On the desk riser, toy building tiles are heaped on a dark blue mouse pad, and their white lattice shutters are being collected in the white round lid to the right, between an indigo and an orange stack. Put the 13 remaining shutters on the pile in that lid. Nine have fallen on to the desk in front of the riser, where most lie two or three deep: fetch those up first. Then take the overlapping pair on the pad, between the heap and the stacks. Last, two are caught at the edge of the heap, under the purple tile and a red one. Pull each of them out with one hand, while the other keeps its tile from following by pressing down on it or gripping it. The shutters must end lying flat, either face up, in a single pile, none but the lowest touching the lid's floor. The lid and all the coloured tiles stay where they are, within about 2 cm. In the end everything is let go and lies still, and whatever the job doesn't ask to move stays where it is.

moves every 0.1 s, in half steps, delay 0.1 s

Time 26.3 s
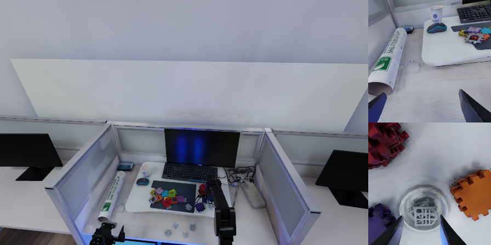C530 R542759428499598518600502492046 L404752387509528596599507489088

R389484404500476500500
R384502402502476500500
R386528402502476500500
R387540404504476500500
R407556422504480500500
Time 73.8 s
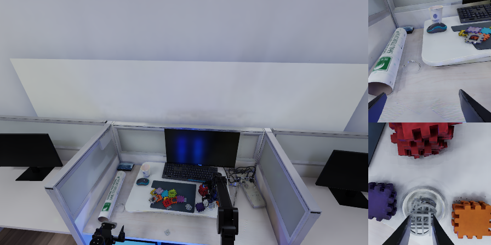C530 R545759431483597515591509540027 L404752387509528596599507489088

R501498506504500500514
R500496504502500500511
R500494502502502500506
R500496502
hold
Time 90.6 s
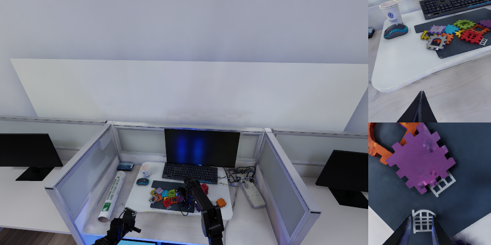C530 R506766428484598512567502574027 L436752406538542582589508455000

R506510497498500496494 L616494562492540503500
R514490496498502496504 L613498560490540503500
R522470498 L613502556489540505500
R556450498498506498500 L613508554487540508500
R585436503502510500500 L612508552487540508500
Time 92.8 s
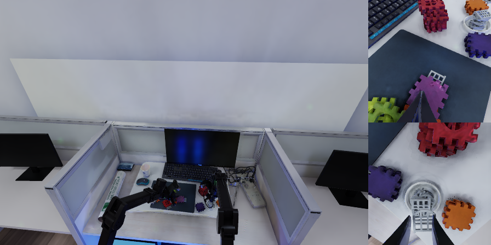C530 R545751429487598513578503562027 L490755438574559533542498409000

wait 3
R496506504
R491514509502500502500
R489526511
R489536511
R493530509
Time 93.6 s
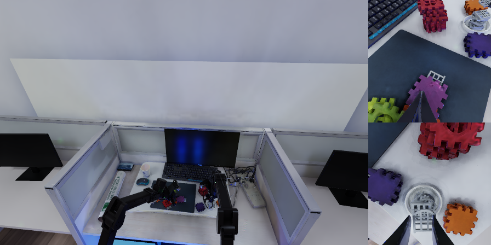C530 R544755431486598514578502563027 L490755438574559533542498409000

R497522506
R498514504500500502514
R498510502500500502511
R498510502500500500506
R500508502
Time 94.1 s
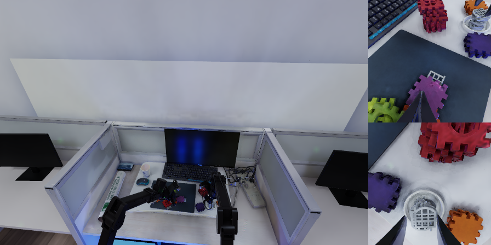C530 R543757431485598514578503563038 L490755438574559533542498409000

R502506502
R502506502
R494494503500496502500 L502508500
R490482503503492506500 L506516499
R455472507508474517500 L506524499
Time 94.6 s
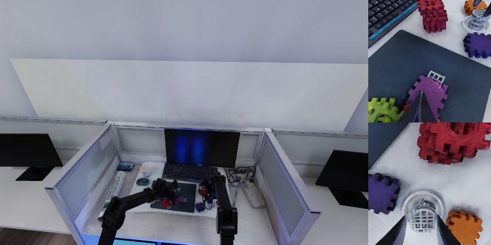C530 R543756432484598515577503564038 L491755438574558533542498409000

R425470510515458528500 L504530500
R397482516518446536500 L500532502
R388494521523440540500 L500532502
R386508523523438542500 L498524502
R388516523525438542500 L498512502
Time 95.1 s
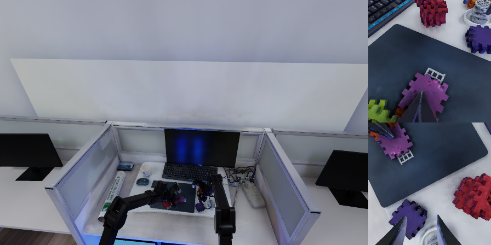C530 R519754436449585514541509591038 L492761438574558532541498409000

R399522517522444538500 L498508502
R411522514520450534500 L498508500
R435522509517460528500 L498508500
R450520506513468523500 L498508500
R472512503508482515500 L498506500
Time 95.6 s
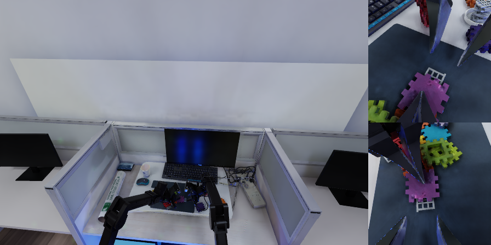C530 R504760439430571505510502599038 L492761438575558533541499409000

R484506498503492508500 L498506500
R490498497501496506500 L498506500
R492496497 L498506500
R492496497 L498506500
R494496497 L498504500
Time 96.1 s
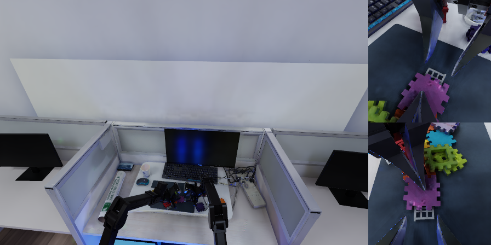C530 R503761439428570504507501600038 L492761438575558533541499409000

R494496497 L498504500
R494496497 L496504500
R496498496 L498504500
L498504500
L498504498
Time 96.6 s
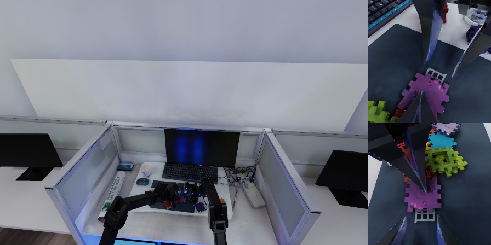C530 R502761438427568503506502600038 L492761438575558533541499409000

L498504498
L498504498
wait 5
R500514502
R500528504
R500528504
R500522504
R500510504504500498481
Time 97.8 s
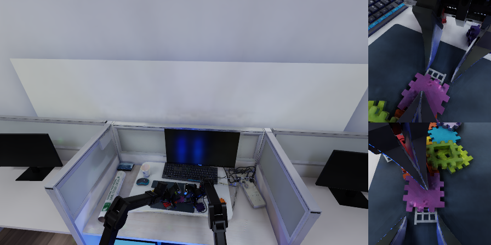C530 R502764438426567503505502600038 L492761438575558533541499409000

R504510504502500496481
R506510501499502494490
R506510499499502494493
R506510499499502494493
R506510499499502492493
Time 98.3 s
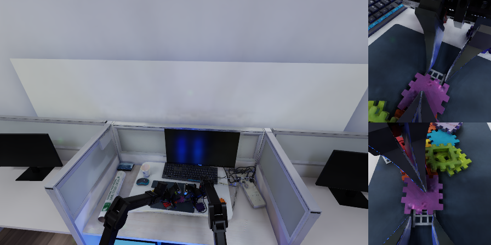C530 R501764439425566503505501600027 L492761438575558533541499409000

R512504501499500492490
R516498500499500492490
R526498499
R532498498
R538496500
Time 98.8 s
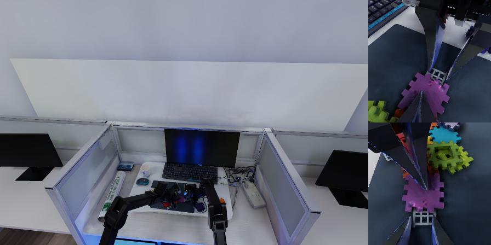C530 R503764438427569502504501600027 L492761438575558533541498409000

R538494500
R534480498500508502490 L502486502
R528466495500514502490 L504472504
R557448484502536502490 L504458504
R584432477507556505490 L506444503
